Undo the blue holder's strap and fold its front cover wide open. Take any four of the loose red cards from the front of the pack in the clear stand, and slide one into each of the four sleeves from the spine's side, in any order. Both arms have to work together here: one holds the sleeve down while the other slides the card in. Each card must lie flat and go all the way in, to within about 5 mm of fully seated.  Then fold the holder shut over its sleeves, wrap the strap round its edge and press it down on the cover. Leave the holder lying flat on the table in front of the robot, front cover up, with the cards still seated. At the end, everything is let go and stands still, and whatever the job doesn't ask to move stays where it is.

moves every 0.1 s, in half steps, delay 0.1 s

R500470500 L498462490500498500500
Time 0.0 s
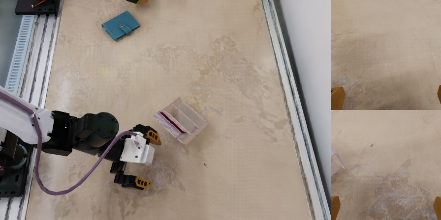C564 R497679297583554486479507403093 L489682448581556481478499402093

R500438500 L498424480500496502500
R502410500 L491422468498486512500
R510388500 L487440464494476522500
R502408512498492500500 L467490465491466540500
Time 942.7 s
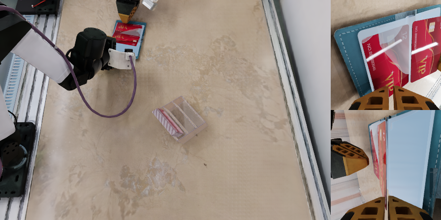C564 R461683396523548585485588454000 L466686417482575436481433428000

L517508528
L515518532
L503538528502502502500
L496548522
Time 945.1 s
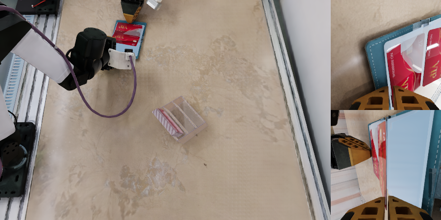C564 R461683396523548585485588454000 L469689420483574435480433429000

L498512502
L498512502
L498512502
L498512502
L498512502
L496520508506502500500
L494528512510502500500
L494530512510502502500
L494534516514502502500
L492536518516502502500
L492540522518502502500
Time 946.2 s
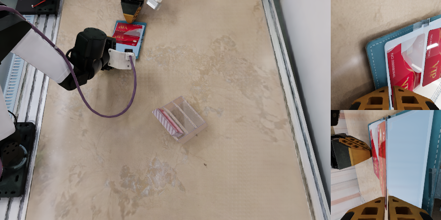C564 R461683396523548584485588454000 L469690420483574434481432429000

L490544524520502504500
L490542522520504504500
L488542522520504504500
L490536522520504504500
L490532520518504502500
L490532520518504502500
L492532520518504502500
L492532520518504502500
L492532520518504502500
L492532520518504502500
L492532520518504502500
L492532520518504502500
L492532520518504502500
R502500504 L492532520518504502500
R502500506 L492532520518504502500
R502502508 L492532520518504502500
R504502510 L492532520518504502500
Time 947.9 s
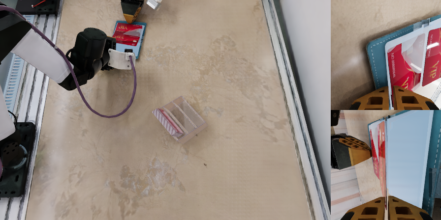C564 R461683396523548584485588454000 L469690420483573434481432429000

R504502512 L492532520518504502500
R504504512 L492532520518504502500
R504504510 L492532520518504502500
R502506510 L492532520518504502500
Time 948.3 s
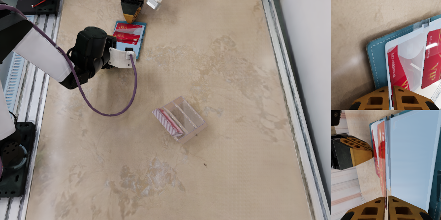C564 R461683397523548585485588455000 L469690420483573434481432429000

R502506506 L492532520518504502500
R502506504 L492532520518504502500
R502506504 L492532520518504502500
R502506504 L492532520518504502500
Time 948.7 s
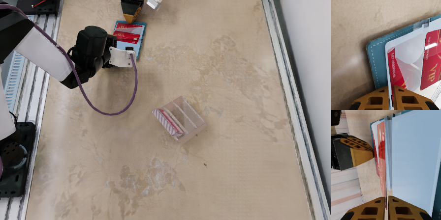C564 R461683398523547585485588455000 L469690420483573434481432429000

R502506504 L492532520518504502500
R502506502 L492532520518504502500
R502506502 L492532520518504502500
R502506500 L492532520518504502500
